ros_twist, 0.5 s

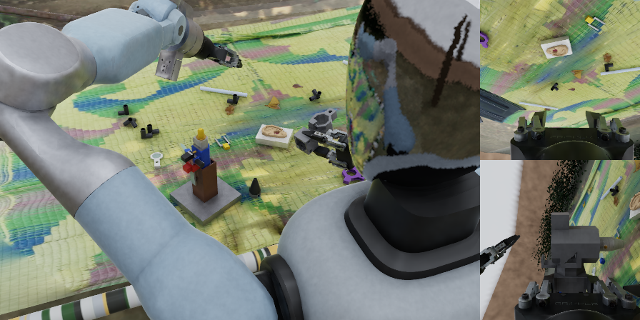R 480 -140 226, 83 53 -15, 2 -29 -96, 43. L 680 -18 342, 47 -62 -63, 78 63 -3, 59. Camera -243 272 883, 71 -24 -66, -32 -95 0

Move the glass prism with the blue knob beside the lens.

right_twist: {linear: {x: 0.000, y: 0.000, z: 0.000}, angular: {x: 0.00, y: 0.00, z: 0.00}}
right_gripper: {position: 0.000}
left_twist: {linear: {x: 0.043, y: 0.065, z: -0.088}, angular: {x: 0.08, y: 0.05, z: 0.13}}
left_gripper: {position: 0.059}
